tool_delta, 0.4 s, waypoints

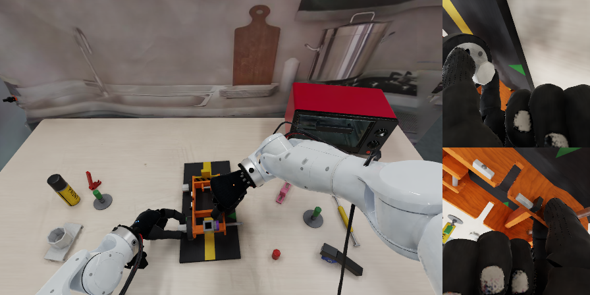R -7 625 319, 3 94 -34, 100 0 8, 1, tips 8 -150 185, 10 -157 177, -4 -127 90, 6 -125 86, 10 -127 69. L -121 642 290, 87 48 -8, -9 32 94, 18, tips -19 145 188, -17 165 179, -11 134 94, -1 132 79, 10 126 67. Camera 699, -1 73 68, 100 2 0

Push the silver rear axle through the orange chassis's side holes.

R488498504501500501499t500500500i500500500 L503489500501501501482t500500500i500500500
